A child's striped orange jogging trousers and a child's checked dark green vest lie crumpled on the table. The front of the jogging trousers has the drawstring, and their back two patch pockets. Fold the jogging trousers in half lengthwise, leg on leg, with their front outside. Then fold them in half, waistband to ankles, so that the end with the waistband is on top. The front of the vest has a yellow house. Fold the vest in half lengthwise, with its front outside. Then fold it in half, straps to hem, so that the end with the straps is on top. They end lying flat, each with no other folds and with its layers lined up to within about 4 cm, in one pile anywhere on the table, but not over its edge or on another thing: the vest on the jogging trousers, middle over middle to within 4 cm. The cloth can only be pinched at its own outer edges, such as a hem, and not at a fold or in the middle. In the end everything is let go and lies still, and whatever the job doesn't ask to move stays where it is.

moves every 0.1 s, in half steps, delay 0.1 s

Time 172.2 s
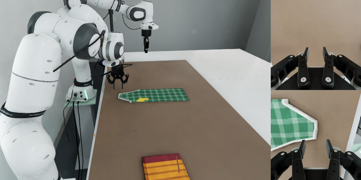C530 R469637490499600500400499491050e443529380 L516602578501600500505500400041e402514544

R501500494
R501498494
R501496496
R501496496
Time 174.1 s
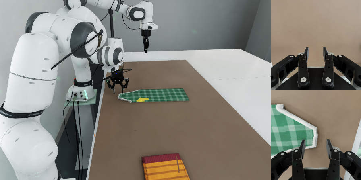C530 R469644487500600500400500492050e441529381 L515602578501600500505500400041e402514544

R501530512498494502500e487514525
R501532512498492502500
R497530513500492500500
R497524515500494500460
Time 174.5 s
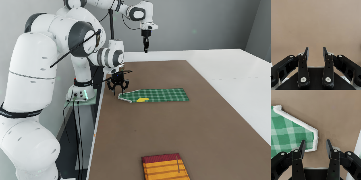C530 R469646487500600499400500492050e439530382 L515602578501600500505500400041e402514544

R499520513500494502460
R501516512500494502460
R499512513500494502468e495510515
R498512511500494502484e495510515
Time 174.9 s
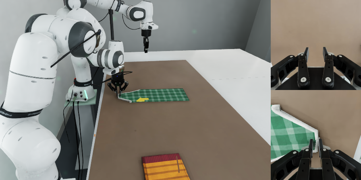C530 R469648487500600500400500492014e439530383 L515602578501600500505500400041e402514544

R498512511500494500487
R498512511500494500487
R498512511500496500487
R498512511
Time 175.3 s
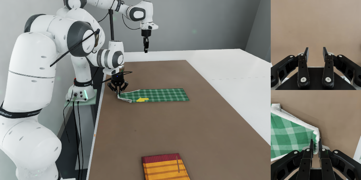C530 R469648487500600500400500491013e438530384 L515602578501600500505500400041e402514544

R498512511
R498510509
R498510509
R498510509
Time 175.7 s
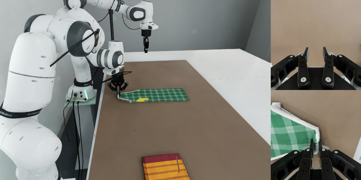C530 R469648488500600500401500490013e438530384 L515602578501600500505500400041e402514544

R497510507
R497510507
R499510506
R499510504
R499510504
R499510504
R498510502
R498510502
R498510502
R498510502
R498510502
R498510500
R505490497498498502490
R515468493498496502490
R526436486498492500490
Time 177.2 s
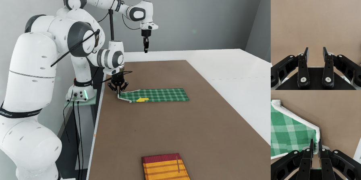C530 R469648489500600501401500489013e438530384 L515602578501600500505500400041e402514544

R538406479498490500490
R544380469496490501490
R549362462496490501490e478460450
R547356456496490501490e478460448
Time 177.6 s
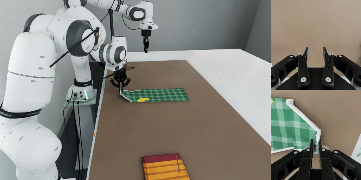C530 R474639489499600501401499483013e438529382 L515602578501600500505500400041e402514544

R543358455498490498490
R537362457498490498490
R533368458496490499490
R535368457496490501490
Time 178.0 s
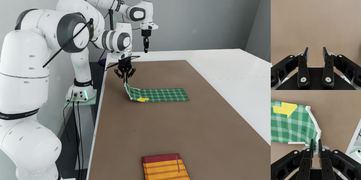C530 R481621486500600501403500477013e436525377 L516602578501600500505500400041e402514544

R540370458496490501490
R542368458497490503490
R542368458497490503490
R538374459498490502490
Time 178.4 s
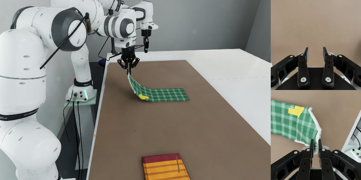C530 R487605483500600501404500471013e436523374 L516602578501600500505500400041e402514544

R536378461498492500490
R521410466
R510440471
R500464473
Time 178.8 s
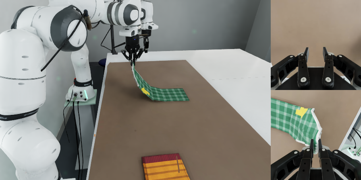C530 R493592480500600501406500466013e437523373 L516602578501600500505500400041e402514544

R498476474
R498478474
R499478478
R498480482
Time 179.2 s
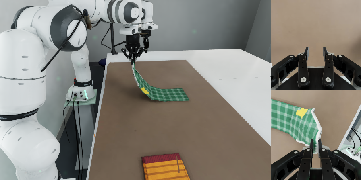C530 R493590479500600500406500466013e437523373 L516602578501600500505500400041e402514544

R495486489
R497494495
hold
R500506500
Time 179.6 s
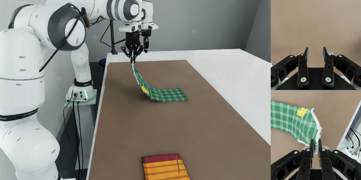C530 R493587477499600500406499466012e436522371 L516602578501600500505500400041e402514544

R500508500
R500508500
R502506500
R502504502
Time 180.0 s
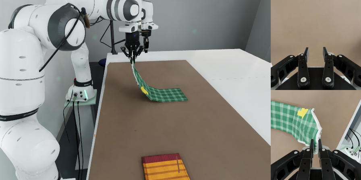C530 R492588477499600499406499466012e436522371 L516602578501600500505500400041e402514544

R503502503
R503500503
R503500503
R503500503
R508488482500492500490
R513476460500484500490
R518462436500474500490
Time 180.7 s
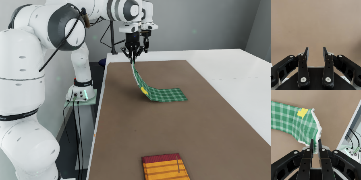C530 R493588476499600499406499465012e436522371 L516602578501600500505500400041e402514544

R519450414500468500490
R511452413500470500490
R506450408498470502490
R503452407498468502490
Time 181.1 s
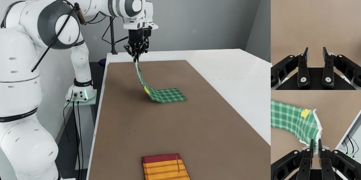C530 R498581468501600500412501453012e434519365 L516602578501600500505500400041e402514544

R503460415499470504490
R505458415499470504490
R507458412499468504490
R504460419501470506490
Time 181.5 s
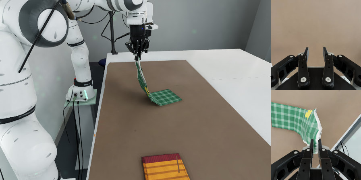C530 R500575456502600499419501441012e430516358 L516602578501600500505500400041e402514544

R505456415501470506490
R505454413501470506490
R504458419501472506490
R504456417502470508490
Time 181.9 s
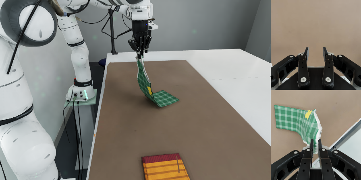C530 R503569445502600498429501430012e427514353 L516602578501600500505500400041e402514544

R505456415502468508490
R505458421504470507490
R508456418504470507490
R509456416503468505490
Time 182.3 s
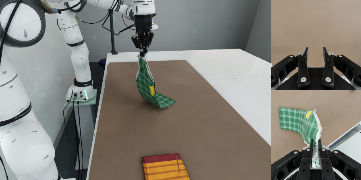C530 R506563434502600498439500421012e424513348 L516602578501600500505500400041e402514544

R507460423503470505490
R510460420503470505490
R511458415501468506490
R512462419501470506490
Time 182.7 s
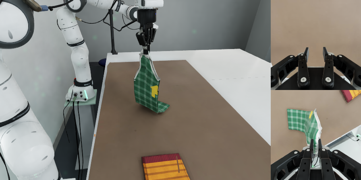C530 R508557425502600499450500414012e422513345 L516602578501600500505500400041e402514544

R518460416501470506490
R522456415501468504490
R523458421501470504490
R526456418501470504490
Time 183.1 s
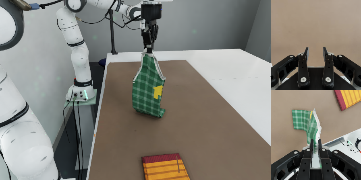C530 R512552412501600499464500407012e420512341 L516602578501600500505500400041e402514544

R529454413500468502490
R529456420498470502490
R530456415498470502490
R531454413498468502490
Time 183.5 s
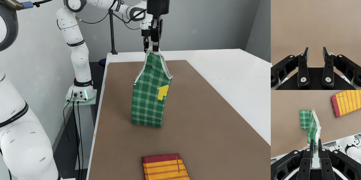C530 R516547401501600500478500402012e420512339 L516602578501600500505500400041e402514544

R531458419498470502490
R532456415498468502490
R531456413498466502490
R531460419498468502490
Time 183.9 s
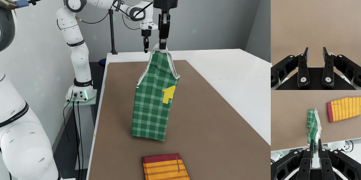C530 R520542390501600500493500400012e421512338 L516602578501600500505500400041e402514544

R530460417498472502490
R531462413498478502490
R531466419497482503490
R530468415497488503490
